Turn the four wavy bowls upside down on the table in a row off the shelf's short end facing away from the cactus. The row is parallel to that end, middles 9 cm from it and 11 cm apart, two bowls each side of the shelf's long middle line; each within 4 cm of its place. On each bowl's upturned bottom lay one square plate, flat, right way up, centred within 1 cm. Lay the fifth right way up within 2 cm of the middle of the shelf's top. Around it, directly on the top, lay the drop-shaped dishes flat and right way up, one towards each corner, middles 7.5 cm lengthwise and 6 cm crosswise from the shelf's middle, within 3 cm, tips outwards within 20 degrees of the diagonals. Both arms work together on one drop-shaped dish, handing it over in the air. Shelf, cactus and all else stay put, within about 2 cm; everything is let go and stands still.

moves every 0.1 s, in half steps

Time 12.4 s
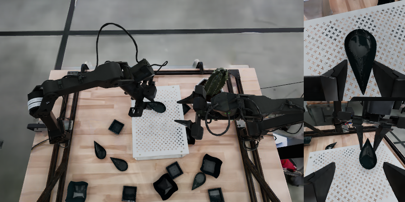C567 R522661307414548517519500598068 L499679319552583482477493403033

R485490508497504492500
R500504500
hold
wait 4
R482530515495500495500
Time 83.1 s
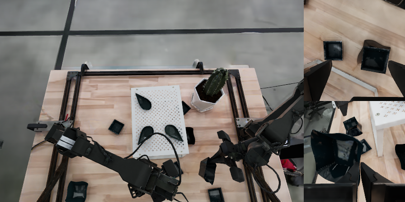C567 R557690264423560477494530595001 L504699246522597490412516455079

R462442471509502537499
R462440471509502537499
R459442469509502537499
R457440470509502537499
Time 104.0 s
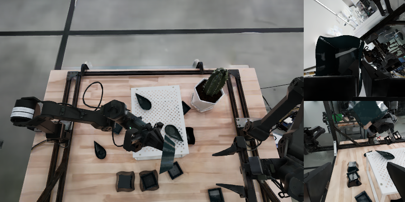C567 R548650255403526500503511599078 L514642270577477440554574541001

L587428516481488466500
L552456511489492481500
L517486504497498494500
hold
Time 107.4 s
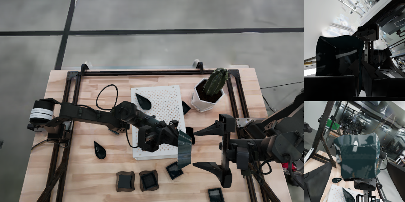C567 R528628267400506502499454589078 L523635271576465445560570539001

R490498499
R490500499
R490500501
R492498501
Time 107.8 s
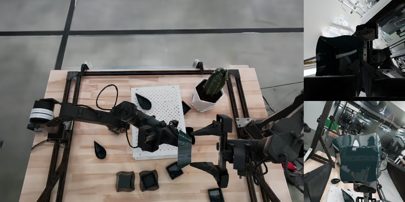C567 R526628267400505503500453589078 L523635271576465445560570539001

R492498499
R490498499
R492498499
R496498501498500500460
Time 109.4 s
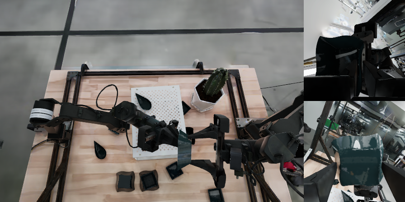C567 R524628267400505503500454589063 L523635271576465445561570539014

L500500500500500500518
hold
hold
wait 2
L482510513
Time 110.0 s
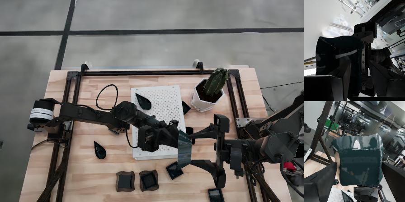C567 R524628267400505503500454589063 L523635272576465445560570539024

L465518525
L460508530493506509500
L464492529487512520500
L464472531483516525500
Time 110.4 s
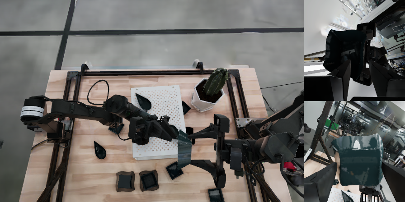C567 R524628267400505503500454589063 L515635277576468443556577531024

L462460533483514525500
L460448534483516525500
L460442536481516525500
L475464522490510514500
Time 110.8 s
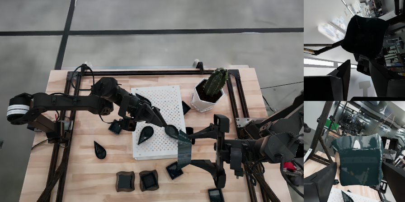C567 R524628267400505503500454589063 L508627284575473440546587517024

L491486505
hold
hold
hold
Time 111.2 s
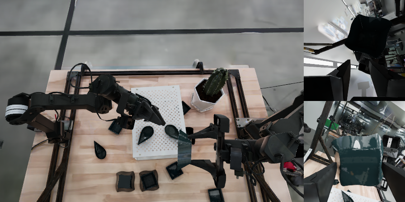C567 R524628267400505503500454589063 L507625284574473439544588515024

hold
R495514493505498495490
R484552474520488483490
R473606449538476465490
R471662433553466446490
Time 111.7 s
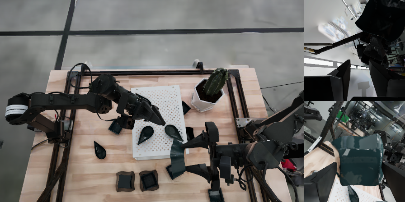C567 R521642261403522494482441579063 L507625284574473439545588515024

R486702429559456431490
R513728436560446421490
R546734449555440416490
R578726467548440411490
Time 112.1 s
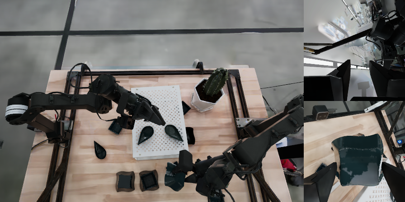C567 R527685251436574481425444536063 L507625284574473439545588515024

R603700484538446412490
R613660497525452418490
R607618503514462427490
R588578506509474444490
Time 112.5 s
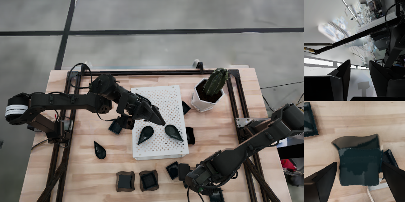C567 R548713251489598483401490504063 L507625284574473439545588515024

R555542505506486467490
R522516501502494486490
R506504501
hold
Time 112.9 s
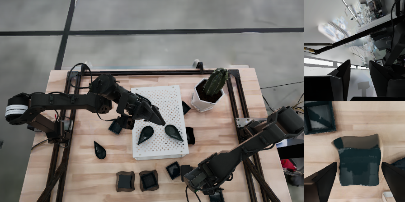C567 R553716251500599484400500499063 L507625284574473439545588515024

hold
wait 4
R500514500
R498524502
R498532502
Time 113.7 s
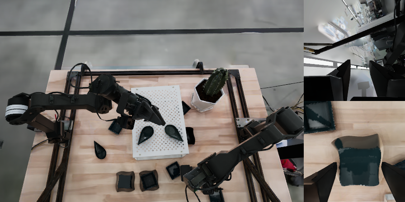C567 R553719251501599484400500499063 L507625284574473439545588515024

R498520502
R498514500
R500514500
R500516498
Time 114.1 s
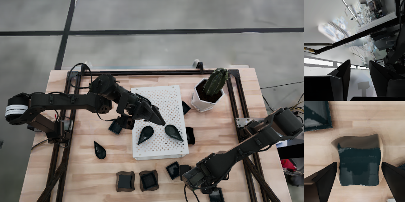C567 R553722252501599484400500499063 L507625284574473439545588515024

R500512500
R500506500500500502514
R500502500500500500513
R500500500500500500511
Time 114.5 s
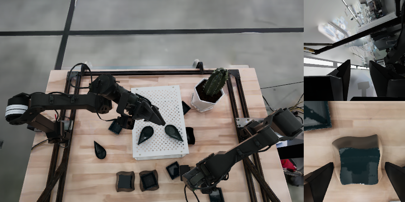C567 R553724252500599485400500499073 L507625284574473439545588515024

hold
hold
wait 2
R500478502
R501456504
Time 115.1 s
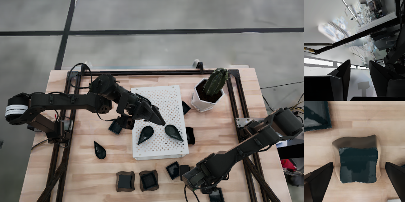C567 R553721252500599484400500499074 L507625284574473439545588515024

R475442509513496508500
R452444519526490515500
R463466513520492511500
R489490506506496503500
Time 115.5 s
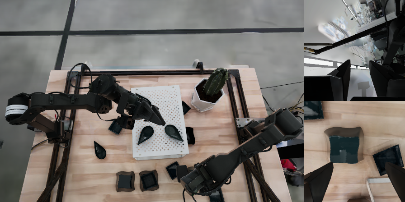C567 R547712254495600496400494493074 L507625284574473439545588515024

hold
hold
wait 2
R488502502506494501500
R459506508525478507500
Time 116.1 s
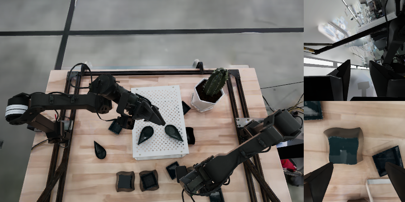C567 R545713254494600498401494490074 L507625284574473439545588515024

R427510512544460510500
R413514514556450510500
R419512513553454507500
R445508508537468505500
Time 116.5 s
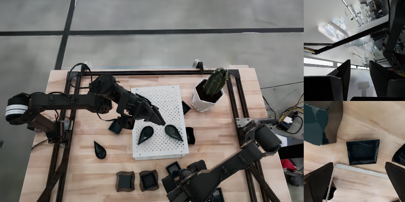C567 R530716256485595528410498457074 L507625284574473439545588515024

R476502503516486502500
R494502501
hold
hold
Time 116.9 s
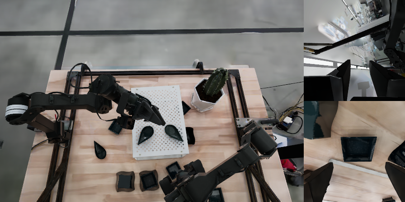C567 R528716256483594531411500454074 L507625284574473439545588515024

hold
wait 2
R498510502
R499522504
R497532506
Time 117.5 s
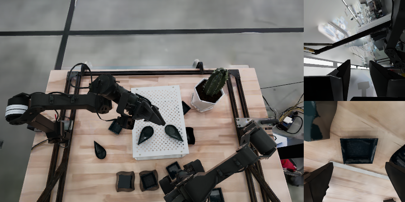C567 R527719257483594531411499454074 L507625284574473439545588515024

R497528505
R497528505
R497530505
R499528506
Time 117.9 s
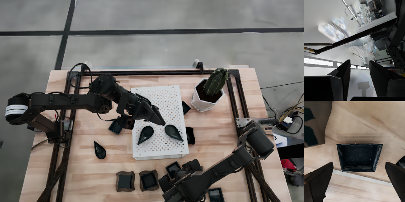C567 R527724258483594531411499454074 L507625284574473439545588515024

R497526505
R499526504
R499518504500500500460
R500506500500500500460
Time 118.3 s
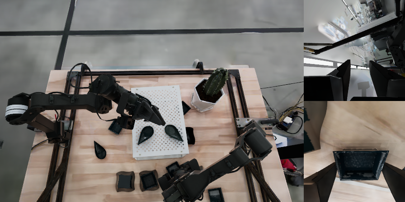C567 R527728259483594531411499455061 L507625284574473439545588515024

R500500500502500500460
R502500500500500500460
R502502502500500500460
R502502500500500500460
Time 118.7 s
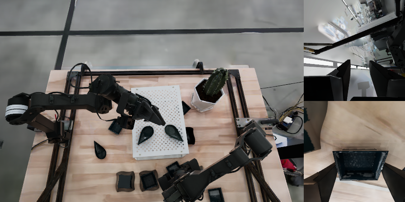C567 R527728259483594531411499454060 L507625284574473439545588515024

R502480498
R503460495
R521448489501508504490
R537448487501516506490
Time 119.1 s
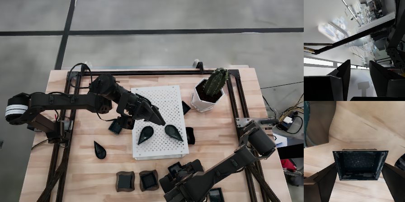C567 R529721257483593532410498457060 L507625284574473439545588515024

R550452485501520508490
R557456486499520508490
R535474491501510504490
R512494498
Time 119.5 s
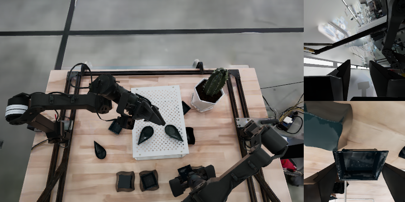C567 R537714255483592535406495467060 L507625284574473439545588515024

hold
hold
hold
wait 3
R531496492498500498490
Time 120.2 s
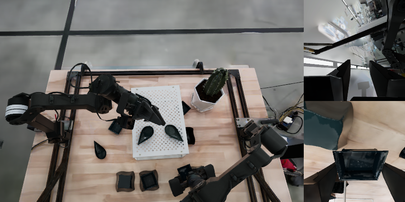C567 R538714255483592535406495467060 L507625284574473439545588515024

R592492477495502493490
R610494477494504489490
R563496489497502492490
R514498500
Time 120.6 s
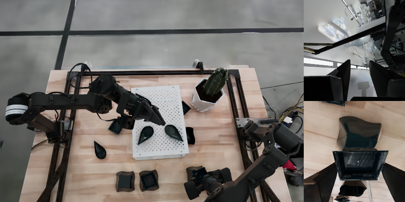C567 R553712252488594533405499469060 L507625284574473439545588515024

hold
hold
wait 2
R500512500
R500522500502500502490
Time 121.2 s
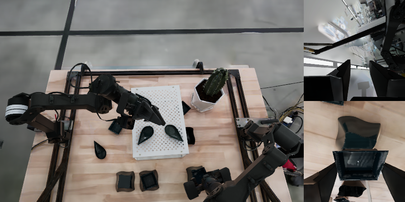C567 R552713252487594533405498468060 L507625284574473439545588515024

R502522500
R502522500504500499490
R500524500
R500520500
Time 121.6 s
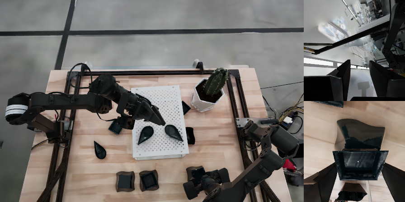C567 R553718252487593535405499468060 L507625284574473439545588515024

R500514500
R500510500
R500508502
R500504500500500500514
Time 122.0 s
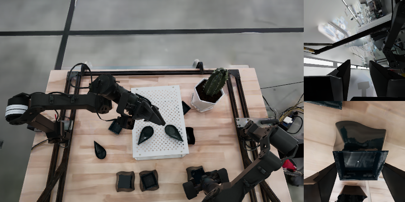C567 R553720252487593535405499468060 L507625284574473439545588515024

R500502500500500500513
R500500502500500500511
R500500502
R500502502
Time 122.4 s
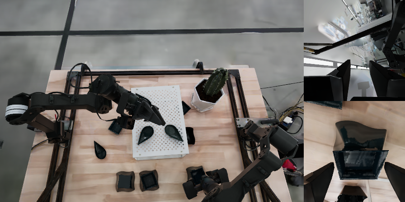C567 R553720252487593535405499468071 L507625284574473439545588515024

R500500500
hold
R501478496
R503456492
R504458499493492509500
R505472507486486516500
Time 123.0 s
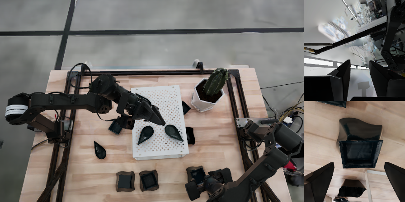C567 R553713252483593531406495465071 L507625284574473439545588515024

R504480516483484521460
R505480522483484521460
R506480525481484521472
R508478527481482521492
